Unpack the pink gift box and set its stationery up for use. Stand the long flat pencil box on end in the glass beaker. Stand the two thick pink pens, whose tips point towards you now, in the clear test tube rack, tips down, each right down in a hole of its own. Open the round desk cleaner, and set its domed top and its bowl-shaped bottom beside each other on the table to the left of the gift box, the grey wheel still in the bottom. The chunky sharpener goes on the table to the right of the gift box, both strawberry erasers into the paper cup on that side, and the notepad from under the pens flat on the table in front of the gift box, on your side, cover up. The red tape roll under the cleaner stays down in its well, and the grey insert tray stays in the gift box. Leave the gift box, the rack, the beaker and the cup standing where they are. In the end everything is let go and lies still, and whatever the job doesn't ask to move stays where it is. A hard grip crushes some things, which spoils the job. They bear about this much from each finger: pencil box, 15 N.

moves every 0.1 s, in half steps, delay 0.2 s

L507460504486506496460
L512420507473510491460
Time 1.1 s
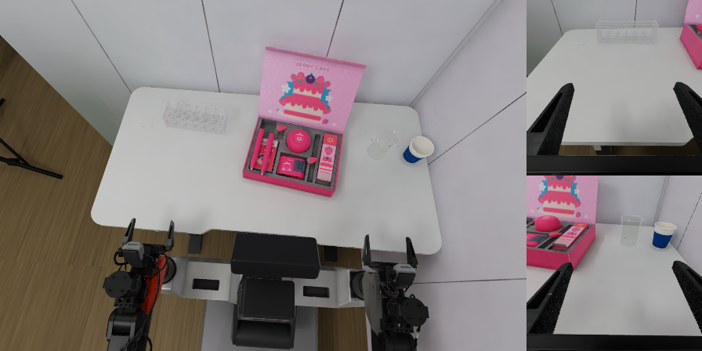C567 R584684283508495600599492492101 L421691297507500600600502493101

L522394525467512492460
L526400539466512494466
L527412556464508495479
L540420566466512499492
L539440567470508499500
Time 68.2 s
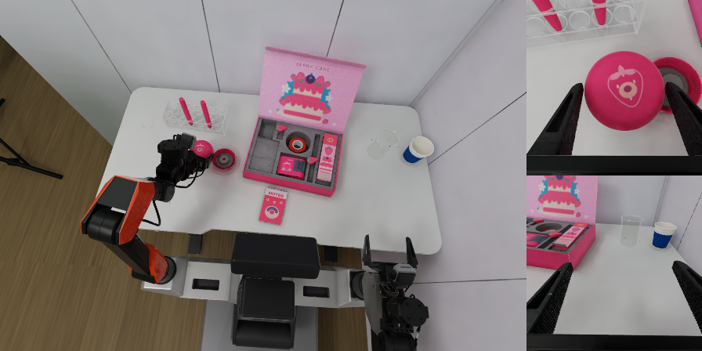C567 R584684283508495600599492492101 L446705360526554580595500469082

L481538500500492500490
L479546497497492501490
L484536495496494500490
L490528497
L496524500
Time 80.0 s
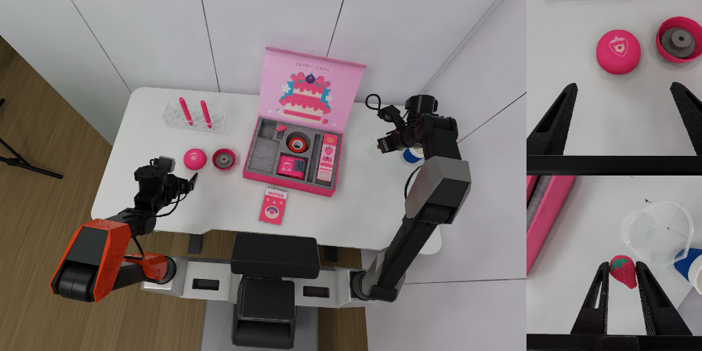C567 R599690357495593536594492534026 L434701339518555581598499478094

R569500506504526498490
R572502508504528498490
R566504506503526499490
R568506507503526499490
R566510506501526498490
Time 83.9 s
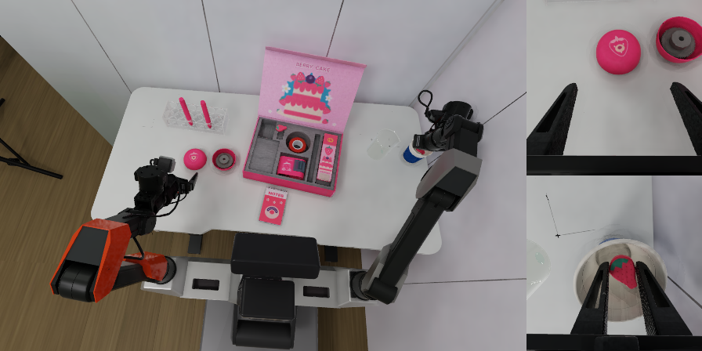C567 R639707363515594530598491480026 L434701339518555581598499478094

R498520503
R500518504
R498510503
R499504502
R497504501
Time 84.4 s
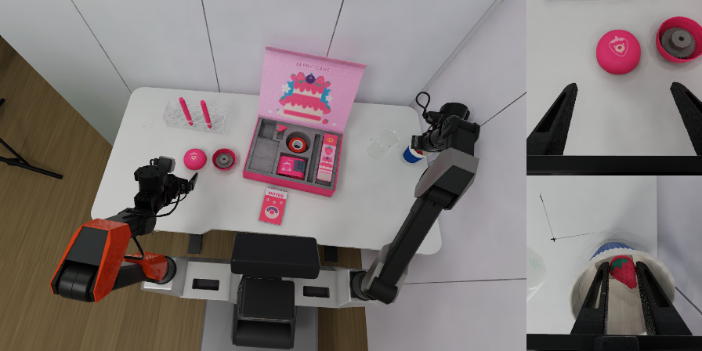C567 R639710364514595529598491480026 L434701339518555581598499478094

R497504501
hold
hold
hold
R499500502497500501514
R499500502499500502505
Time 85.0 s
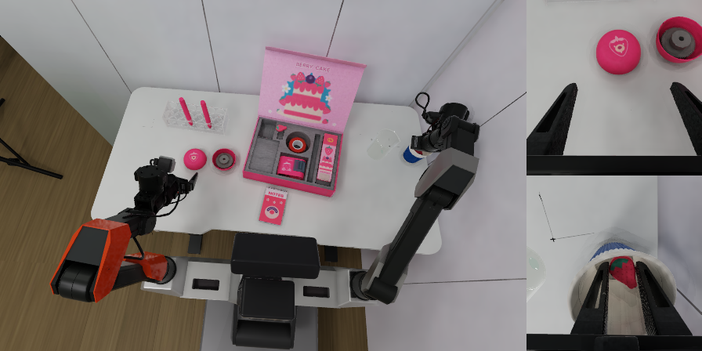C567 R639711364514595529598491481026 L434701339518555581598499478094

hold
hold
hold
hold
hold
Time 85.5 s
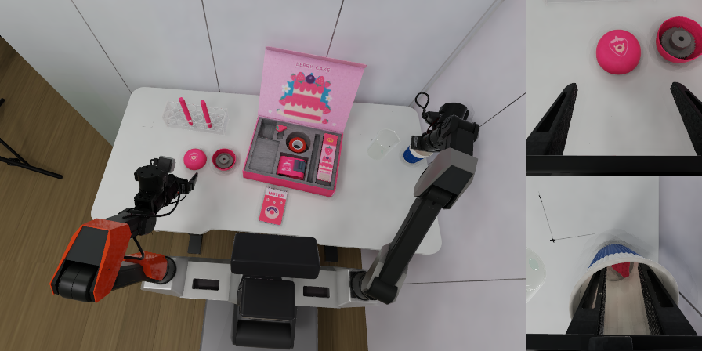C567 R639711364514595528598492481031 L434701339518555581598499478094

R498476496504500498500
R496456491506500497500
R495438488508500495500
R494438490510500494500
R487446487509496496500
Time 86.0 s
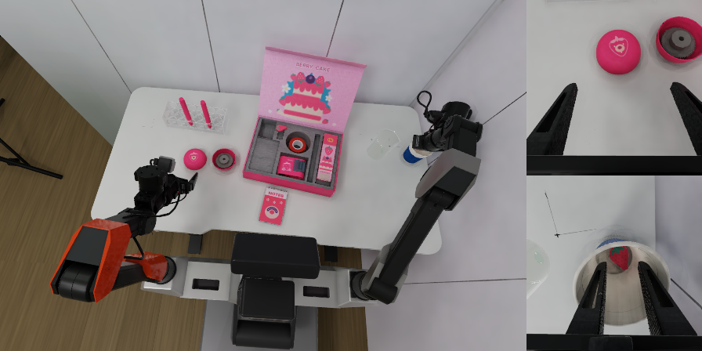C567 R639706363515594530598491481031 L434701339518555581598499478094

R480450486506494497500
R466458487505488499500
R452466488504480500500
R435476487502474501540
R427482487500472500540
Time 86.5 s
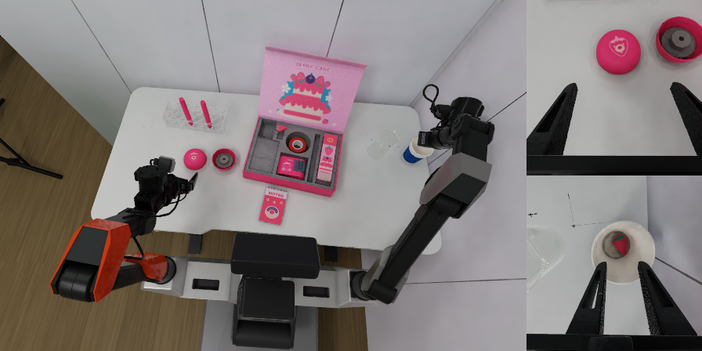C567 R634694360515592537598490486031 L434701339518555581598499478094

R445492491499480502529
R445494491498478503510
R436496490498472503500
R444498488497478501500
R436494490499476502500
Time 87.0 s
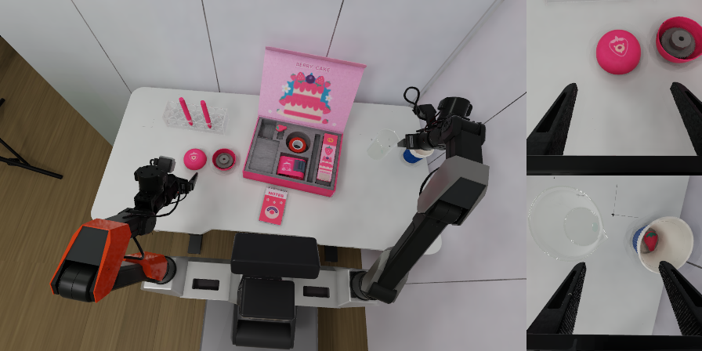C567 R620690357505592540599491507073 L434701339518555581598499478094

R430496489501470503500
R441498490499476502500
R439498489499476502500
R430498489499472502500
R439498489499476502500
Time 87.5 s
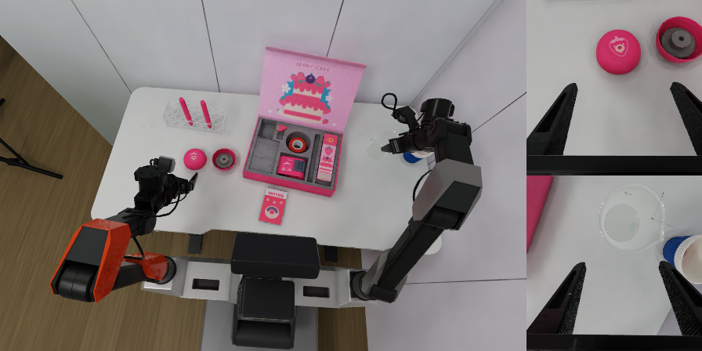C567 R605689355495592539596493529073 L434701339518555581598499478094

R438498491501474503500
R432500490499472502500
R441500490499476502500
R436500490499474502500
R431502487498472503500
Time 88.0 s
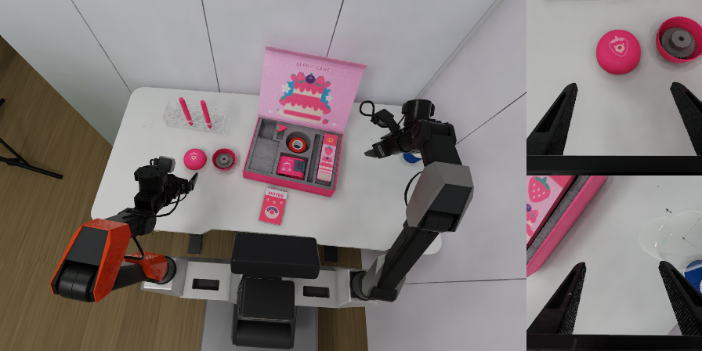C567 R589689353485592537587495550073 L434701339518555581598499478094

R440502488498476503500
R440504488499476502500
R431504487499472502500
R437502488499474502500
R439504489499474502500
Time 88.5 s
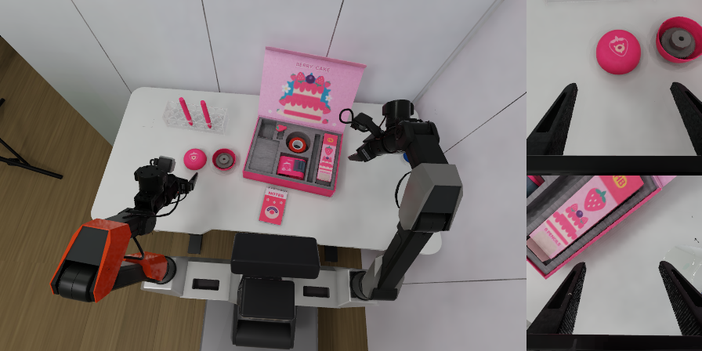C567 R574689351475591532574497567073 L434701339518555581598499478094

R432506490499472502500
R440506492499476502500
R437508493499474502500
R432508493499472502500
R439508494499476502500
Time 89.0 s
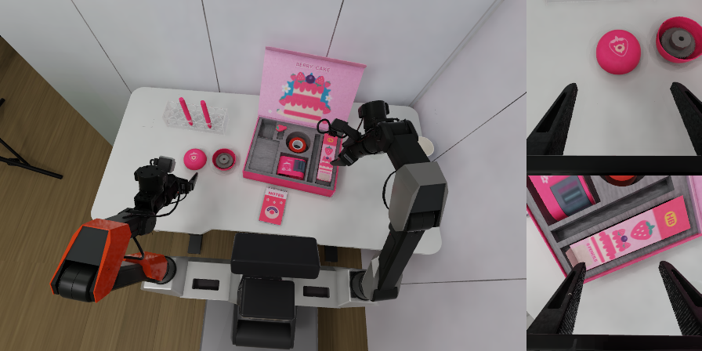C567 R558689348467591525557498582073 L434701339518555581598499478094

R437512493499474502500
R432514493499472502500
R440514495499476502500
R445516495499478502500
R449514496499478502500
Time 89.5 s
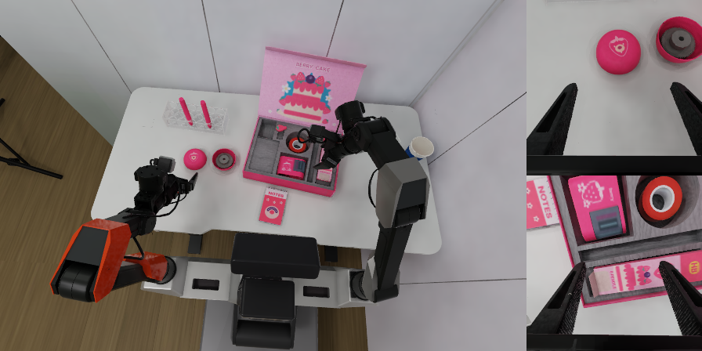C567 R543692346461590516537499593073 L434701339518555581598499478094

R454514496499480502500
R463514496499484502500
R476510497499490502500
R484512500
R489516503
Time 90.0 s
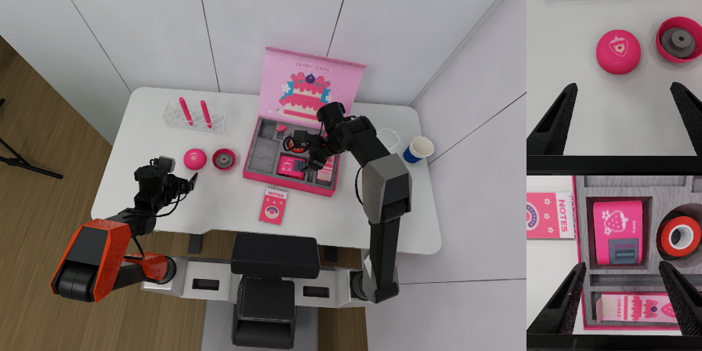C567 R533695345457590509522500598073 L434701339518555581598499478094

R490518501
R492522498
R491520499
R493518500
R493518500
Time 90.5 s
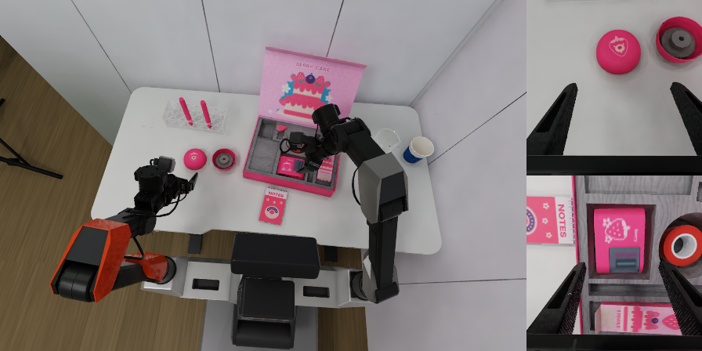C567 R530697346456589509520500598073 L434701339518555581598499478094

R497512498
R499508497
R498504499
R498504499
hold
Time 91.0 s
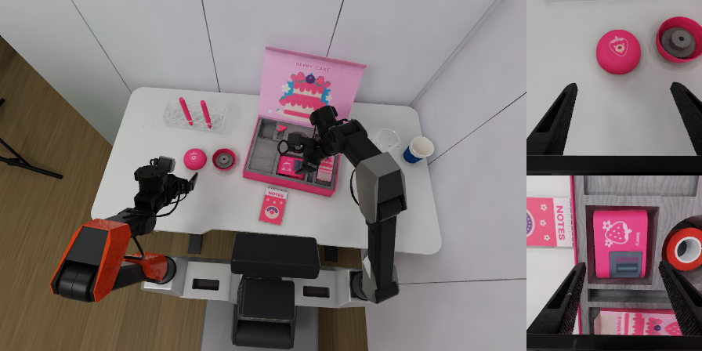C567 R529699346456590509520500598073 L434701339518555581598499478094

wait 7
R495512501
R490524501
R488532500
R488532500
R490528501
R490526501499500497500
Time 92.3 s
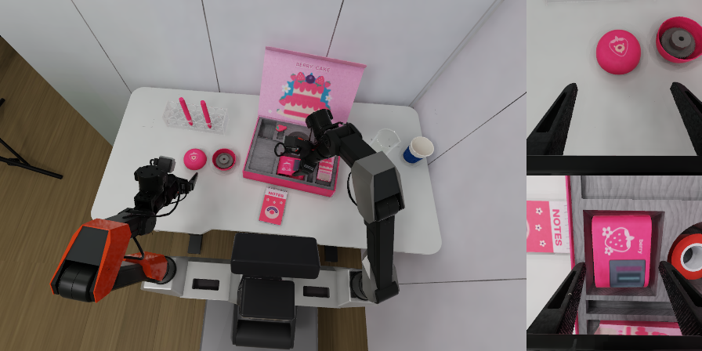C567 R527704346456589509520500598073 L434701339518555581598499478094

R493520500
R495516501
R497510501
R499506502
R500502500500500500482
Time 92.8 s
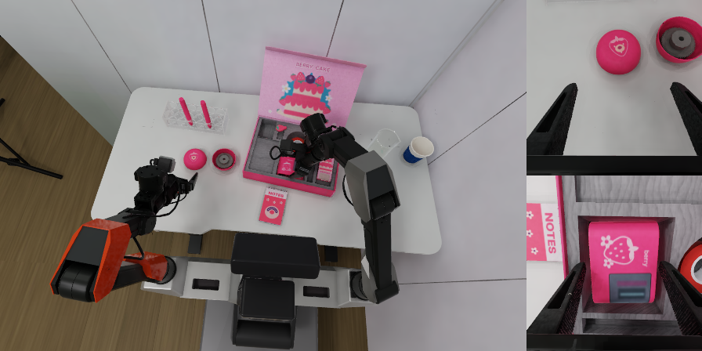C567 R525709346457590508520501598073 L434701339518555581598499478094

R500500500500500500482
R500500500500500500490
R500500500500500500490
R500500500500500500490
R500490500
R500478500
R500458500
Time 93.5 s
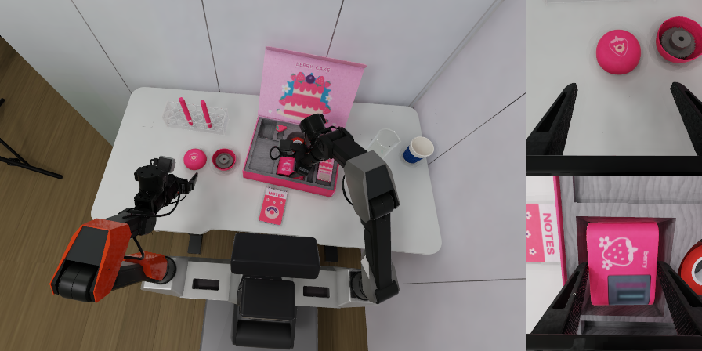C567 R525710347457590508520500598067 L434701339518555581598499478094

R499438506
R498420508506500501490
R498414508506500501490
R498442508505500503490
R497474510505500503490
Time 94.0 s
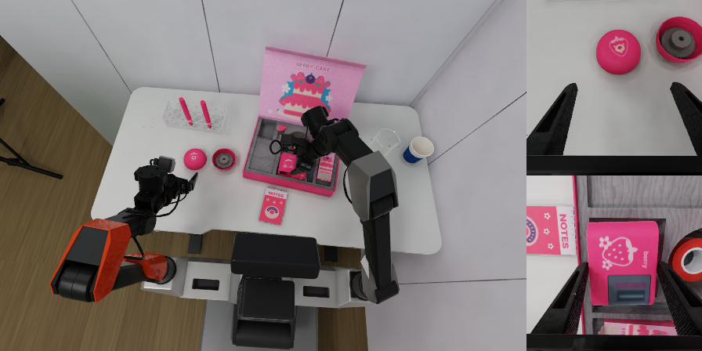C567 R525699345458591506520503598067 L434701339518555581598499478094

R500494504
R501496503
R501492503
R501490503
R501492503
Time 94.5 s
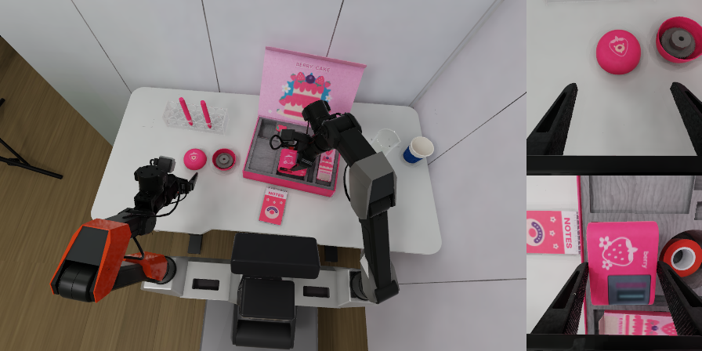C567 R525695346458590507520502598067 L434701339518555581598499478094

R501494503
R500496500
hold
hold
hold
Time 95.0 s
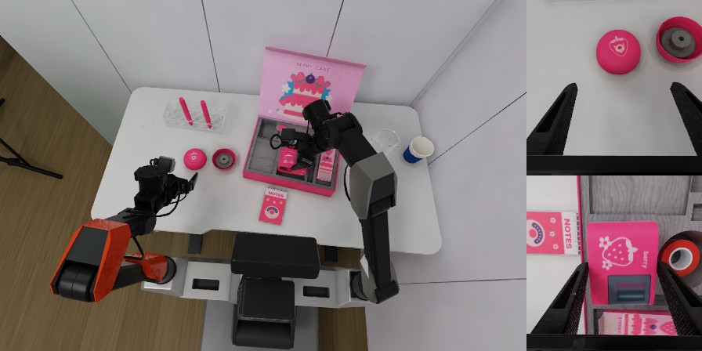C567 R525694346458590508520501598067 L434701339518555581598499478094

R528486496502504501490
R553474492502508501490
R571464491500512500490
R546476497500508500490
R544484496500508500490
R556484491498508499490
R572476489499510502490
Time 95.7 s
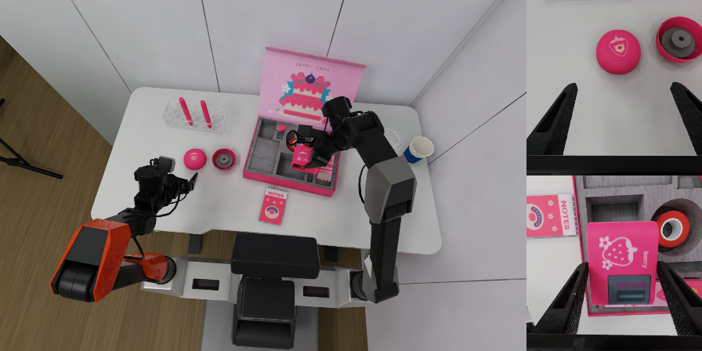C567 R536688345458590512526500596067 L434701339518555581598499478094

R549482496501508503490
R548490493500508500490
R557494490498508499490
R574490488497512501490
R550492495499508502490
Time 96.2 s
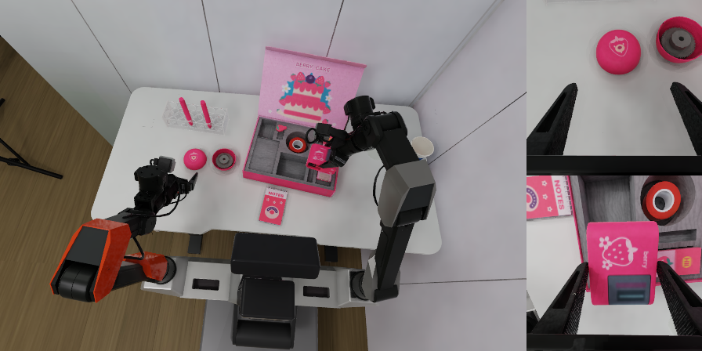C567 R548684344459590515532499595067 L434701339518555581598499478094

R548500493499508502490
R559508491497508501490
R576508489498512499490
R575516491500512500490
R571526491500512500490
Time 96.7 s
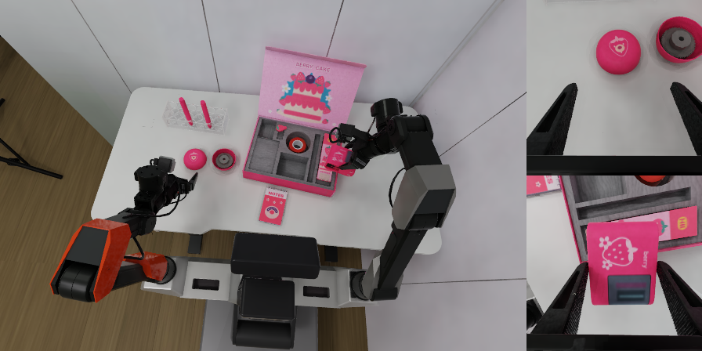C567 R563683342460590517539500592067 L434701339518555581598499478094

R566532490497512501490
R557544490497512501490
R551554493499512502490
R544556489498510503490
R534560490496510502490
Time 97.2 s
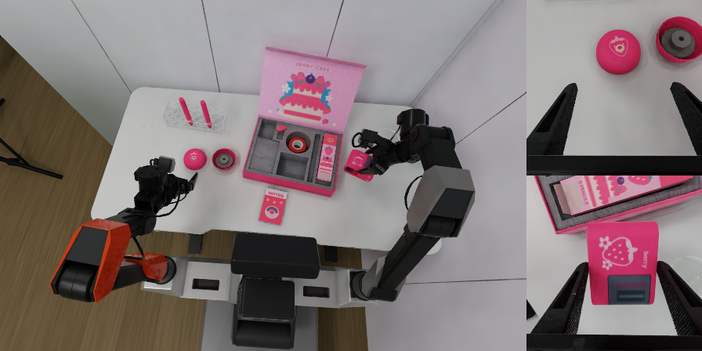C567 R580690340462590522547499588067 L434701339518555581598499478094

R526558492497508501490
R518554492497506501490
R516542493497506501490
R508536495
R505532496
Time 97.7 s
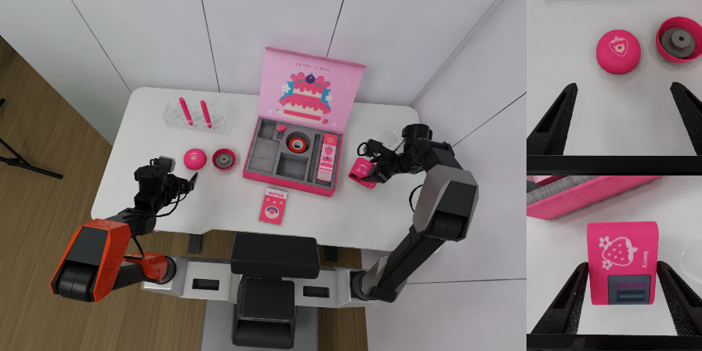C567 R587702339463590524553499585067 L434701339518555581598499478094

R502530497
R502526497
R502522497499502502490
R504522498
R502522497
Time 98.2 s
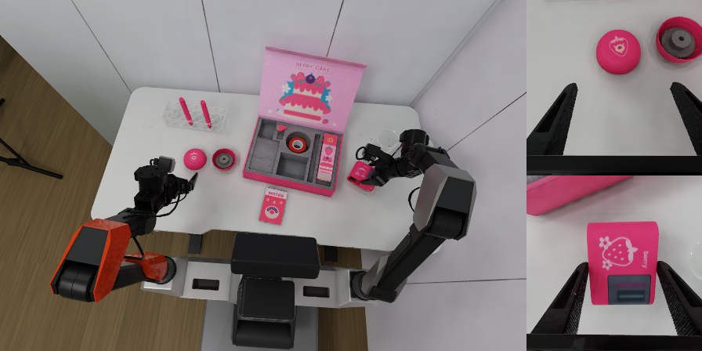C567 R587708339464590524554499584067 L434701339518555581598499478094

R501522498
R500516496
R499508497
R499504497
R501504498
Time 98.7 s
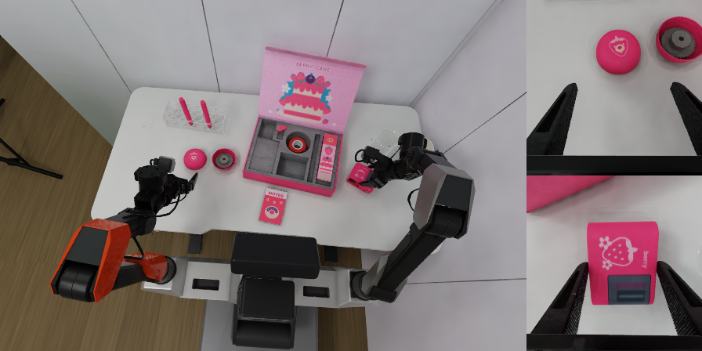C567 R588711339464590525555499584067 L434701339518555581598499478094

R499504497
R499504497
R500504500
hold
R500502500498502499519
R500502500498502499519
R500502500500500500512
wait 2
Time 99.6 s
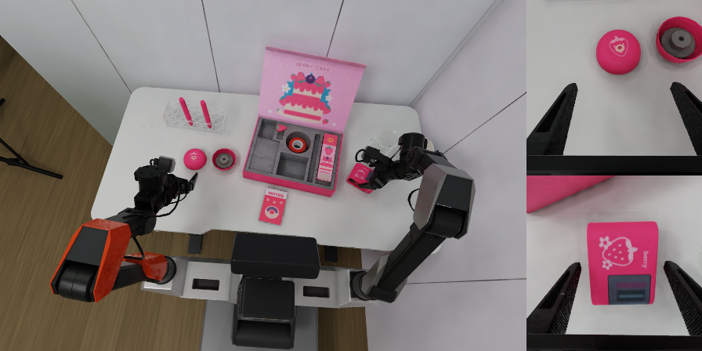C567 R588712339463590525555500583084 L434701339518555581598499478094

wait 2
R506478494
R512454491
R499446506504500500500
R482448522508500502500
R458462531508498507460
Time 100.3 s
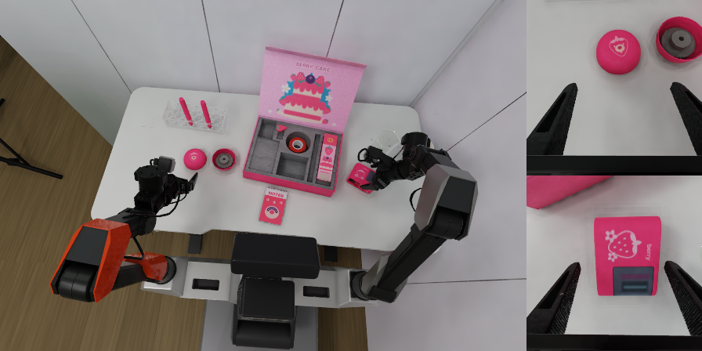C567 R589708337463590523555501583084 L434701339518555581598499478094

R442472540508496510460
R456484527506496506470
R457490530504496505489
R445488537505498508500
R437490544507496509500
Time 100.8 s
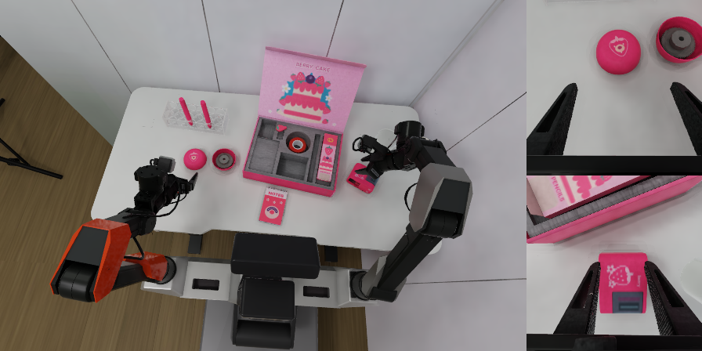C567 R579701344458587527555501584042 L434701339518555581598499478094

R435490543508494510500
R437488544508496510500
R439488541508496507500
R436488541508496507500
R435490543507496509500
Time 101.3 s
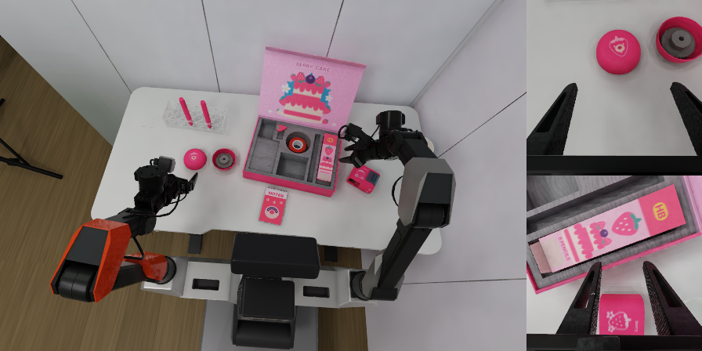C567 R565699353451582530554501584041 L434701339518555581598499478094

R436490541508494510500
R436492541508496510500
R435492543507496509500
R434494540507496509500
R434498540507496509500
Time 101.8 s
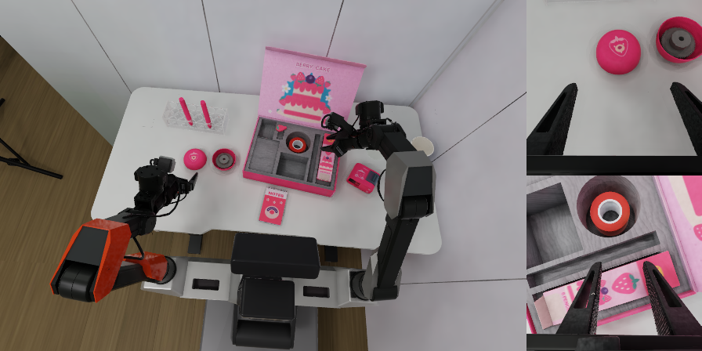C567 R550697363444576533552501586041 L434701339518555581598499478094

R434498540508496510500
R436498541508496510500
R438504538507496509500
R445506535505496508500
R453506528506496506500
